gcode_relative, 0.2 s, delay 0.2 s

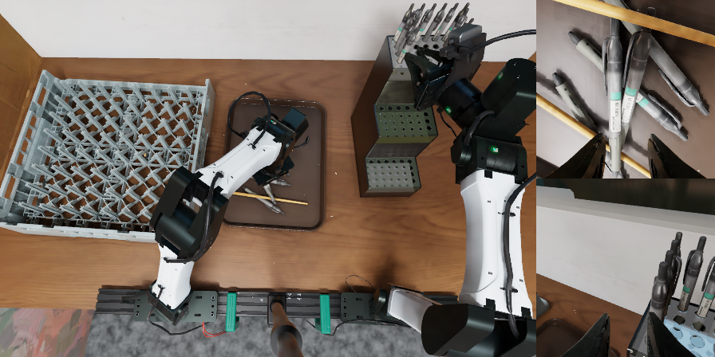R 436 -236 412, 88 45 -17, 45 -89 -1, 21. L 329 31 73, 3 8 -100, 51 -86 -5, 25. Camera 24 19 906, 34 1 -94, 2 -100 -1

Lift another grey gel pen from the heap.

T1 G91 G1 X0.0 Y0.0 Z0.0 A0.0 B0.0 C0.0 S21.6
T2 G91 G1 X-0.4 Y1.2 Z-1.7 A0.3 B0.2 C0.3 S24.3
